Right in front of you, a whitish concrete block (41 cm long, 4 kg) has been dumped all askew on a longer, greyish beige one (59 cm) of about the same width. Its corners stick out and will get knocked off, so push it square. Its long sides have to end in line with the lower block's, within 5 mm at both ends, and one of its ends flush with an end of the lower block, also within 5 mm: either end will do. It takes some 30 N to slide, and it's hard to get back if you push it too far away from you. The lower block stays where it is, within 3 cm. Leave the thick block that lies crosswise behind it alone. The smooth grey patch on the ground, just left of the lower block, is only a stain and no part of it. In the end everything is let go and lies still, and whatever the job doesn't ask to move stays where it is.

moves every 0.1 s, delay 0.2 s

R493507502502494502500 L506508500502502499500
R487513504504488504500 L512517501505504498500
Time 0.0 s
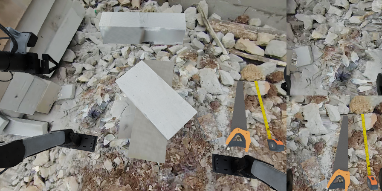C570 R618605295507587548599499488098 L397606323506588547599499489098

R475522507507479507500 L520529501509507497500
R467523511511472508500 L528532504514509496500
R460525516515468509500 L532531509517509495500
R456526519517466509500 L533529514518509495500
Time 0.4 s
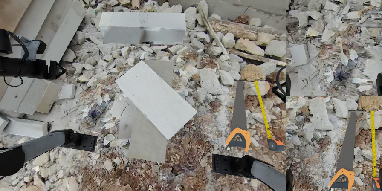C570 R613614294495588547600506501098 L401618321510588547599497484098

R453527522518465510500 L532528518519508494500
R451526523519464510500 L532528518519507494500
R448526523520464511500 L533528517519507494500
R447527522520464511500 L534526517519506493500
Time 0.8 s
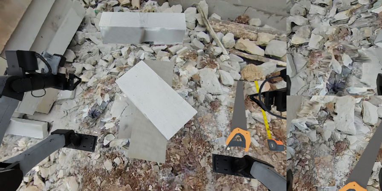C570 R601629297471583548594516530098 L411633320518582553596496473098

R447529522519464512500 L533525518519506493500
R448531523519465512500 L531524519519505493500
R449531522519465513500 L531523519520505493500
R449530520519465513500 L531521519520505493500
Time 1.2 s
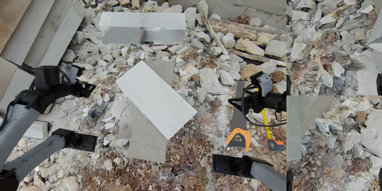C570 R586643301447573542577521560098 L421649320528576558593494463098

R451528519520465514500 L530519519520505493500
R451527517519466514500 L528516519519505493500
R454525514519466515500 L526511519519504493500
R455523512518466515500 L525507519520504492500
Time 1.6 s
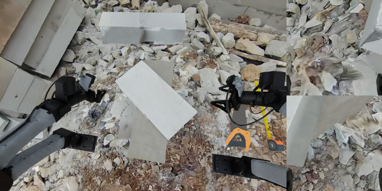C570 R573657305427562528551522583098 L430663321536569562589495455098

R459518512519466516500 L523503519520504492500
R462513513519466516500 L521500517519505492500
R468508508517468516500 L519494517519504492500
R472506501513471515500 L518489516519505492500
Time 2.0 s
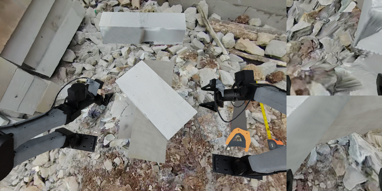C570 R561669310415552509519515597098 L436673322541563565586496449098

R479501494508477514500 L515486514517504493500
R484497490505481512500 L512484512515504494500
R490493488501488510500 L510482509512503495500
R493491489499493508500 L508485506510503496500
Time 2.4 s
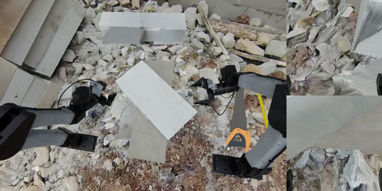C570 R555674313411544492493502600098 L439675324545555570585498447098

R494490489497497507500 L506489503507502497500
R494491492496499506500 L505493501505502498500
R494492494495499505500 L504494500503502499500
R495493494495500505500 L504495500503502499500
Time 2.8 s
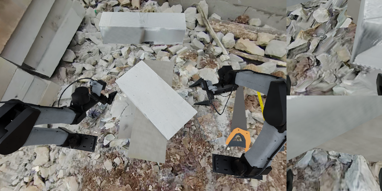C570 R555674312410542489487498599098 L440673326547550573584499446098

R496494495495500504500 L503496500
R497496497496500503500 L502497500
R498498499
hold
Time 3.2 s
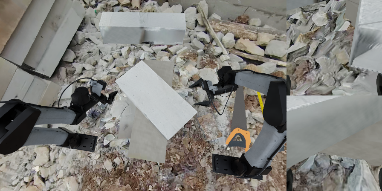C570 R553672310409538487487501599098 L441672326549547573583499445098

hold
hold
hold
hold
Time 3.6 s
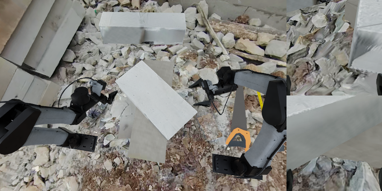C570 R553671310408537487487503599098 L441671326549547573583499445098

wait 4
R496502496 L505503501502500499500
R490504491 L511504502505500497500
R486504487 L514502506506499496500
R484500485 L513492513509498494500
R489493493503501500500 L509480518511496493500
R493488500505502501500 L507477520510496493500
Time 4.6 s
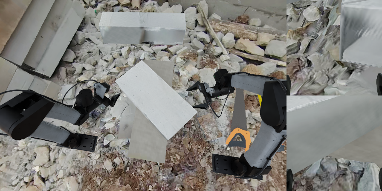C570 R549676305409538483485507599098 L445677324552548571581499441098

R497488503504502501500 L506472521511495493500
R497491499 L505470523511494493500
R496491497501500501500 L504469523511494492500
R496491495 L503468524511494492500
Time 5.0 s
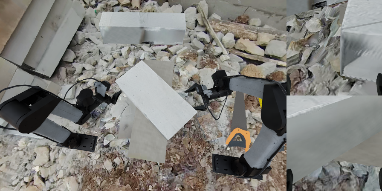C570 R548675305409538485486505599098 L446672328552539576582501443098

R496490495500499502500 L504463526513493491500
R495491494 L504459529514492490500
R495491493 L505456530515492489500
R495491493499499502500 L505453532516492489500
R495491491498500502500 L506454534517493489500
R494490489498500503500 L508455537517494489500
R494491488498500503500 L509455539517496489500
R500500500500500500500 L500500500500500500500
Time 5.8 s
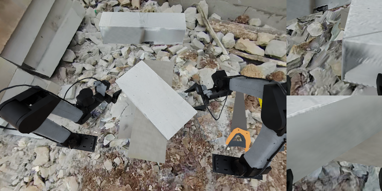C570 R548675305409538485486505599098 L446673328552539576582501443098

L500500500
hold
L499497501
L499496502
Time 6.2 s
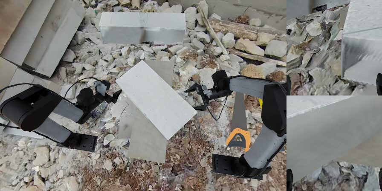C570 R548675305409538485486505599098 L446673328553540575582500442098

L499495503
L499495502
L499495503
L499495503
L499497502
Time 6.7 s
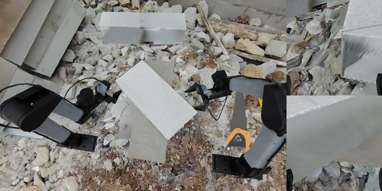C570 R548675305409538485486505599098 L446673328553540575582500442098

L499499502
hold
hold
R500498499502500501500 L500499502502498498500
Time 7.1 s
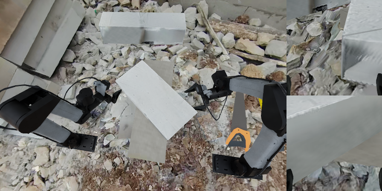C570 R548675305409538485486505599098 L446672328553540575582501443098

R500496499504501501500 L500498502503497497500
R499497497502500501500 L502488508506496495500
R497497495 L504479513509496493500
R496495493499499501500 L504470517511495492500
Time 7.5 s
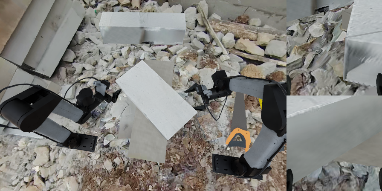C570 R548675305409538486486504599098 L446672329551538577583501444098

R495495491498499502500 L505461523515494490500
R494495488497499502500 L507460527516496489500
R494495486496500503500 L509458532517497489500
R493495483496500503500 L512459535517499489500
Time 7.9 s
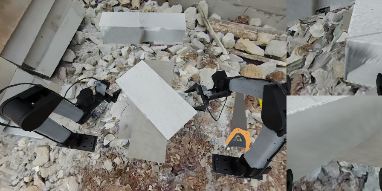C570 R548675305409538486486504599098 L446672329551538577583501445098

R493495481496501504500 L515460537517502490500
R492495479495501504500 L518462538517504490500
R491495479494501504500 L520464537517506491500
R500500500500500500500 L500500500500500500500
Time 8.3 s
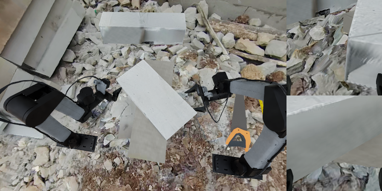C570 R548675303407536488488502599098 L447672333553536577582500443097

R500500500500500500500 L500500500500500500500
L501498501
hold
hold
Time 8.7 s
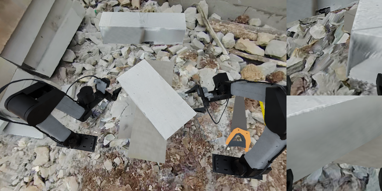C570 R548675303407536489489502599098 L446673332552537577583500444097

R499496498 L501497502503503498500
R499492498498500499500 L502497504506505495500
R498493495497499500500 L504490508508504494500
R496493492496499500500 L506483512510503494500
R494493490495498501500 L509471515513502494500
R493493488494498501500 L508468517513500494500
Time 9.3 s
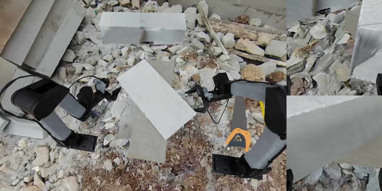C570 R548675303407536489489502599098 L446673334554534577582499443097

R491493483493499502500 L511471522513503494500
R490493477492500504500 L516471529515506493500
R488493472492501505500 L522473534515510493500
R486493468491501506500 L526475539515512493500
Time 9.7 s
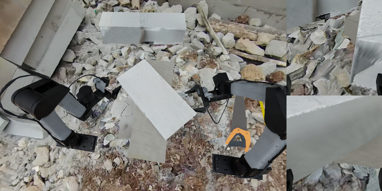C570 R548675303407536490490501599098 L446672335556532576580500441097

R500500500500500500500 L500500500500500500500
R500500500500500500500 L500500500
R499500503 L496501492499497501500
L498499499
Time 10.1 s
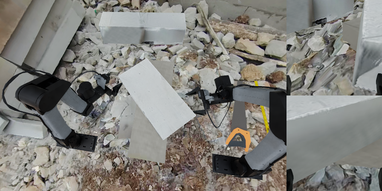C570 R547674301407535492491501600098 L447673338559530575579500438097

hold
hold
hold
hold
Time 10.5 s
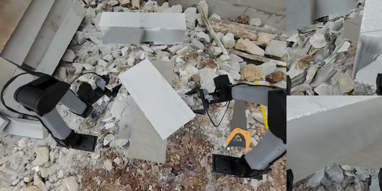C570 R547674301407535492491501600098 L446672338557531576580501440097

L501500498
R501498500 L501500498
R501498500 L501500498
R501498500
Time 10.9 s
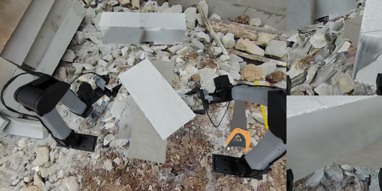C570 R547675301407535492491500600098 L446672338557530576580500440097

R501498500
R501498500
R501498500
R501498500
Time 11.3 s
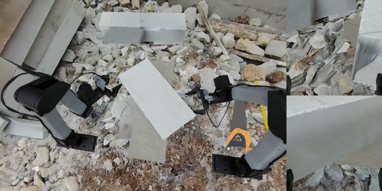C570 R547675301407535492491499600098 L446672337558530576580500440097

hold
hold
hold
hold
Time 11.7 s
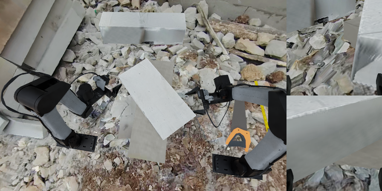C570 R547674301407535492491499600098 L446672337558530576580500439097

R499497500498500500500 L502502499499503500500
R499494499497500500500 L505501499499506499500
R496495493494499501500 L507497501500506499500
R493496488492498501500 L509493504502505498500
R490498483490497502500 L508490507503503498500
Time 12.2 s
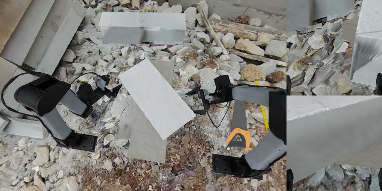C570 R548674301407535492492501600098 L447672337560530574578500437097

R488498478488496503500 L508488508504503498500
R487498476486495503500 L507488507504502498500
R486498473485495503500 L507488506504502498500
R485498471485495503500 L508488508505503497500
